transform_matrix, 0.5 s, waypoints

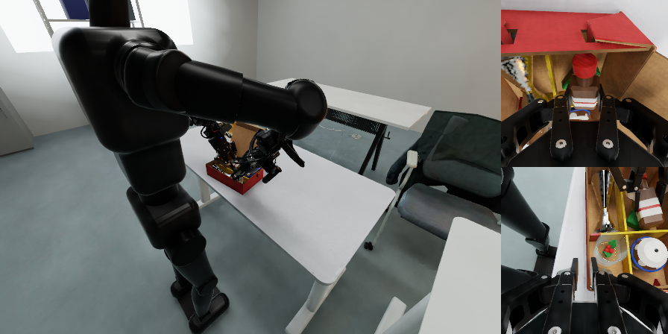R 267 -79 91, -6 56 -83, 99 15 3, 18. L 359 63 46, 31 -43 -85, 94 27 21, 37. Camera -128 -590 602, 55 60 -58, 74 -67 1
right matrix: -0.141 0.988 -0.060 0.267 0.817 0.150 0.556 -0.079 0.559 0.029 -0.829 0.091; gripper: 0.018
left matrix: -0.136 0.941 0.311 0.359 0.861 0.267 -0.433 0.063 -0.490 0.209 -0.846 0.046; gripper: 0.037

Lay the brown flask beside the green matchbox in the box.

right matrix: -0.141 0.988 -0.061 0.267 0.818 0.151 0.556 -0.079 0.558 0.028 -0.829 0.091; gripper: 0.017
left matrix: -0.135 0.941 0.311 0.359 0.867 0.264 -0.422 0.063 -0.479 0.212 -0.852 0.046; gripper: 0.052
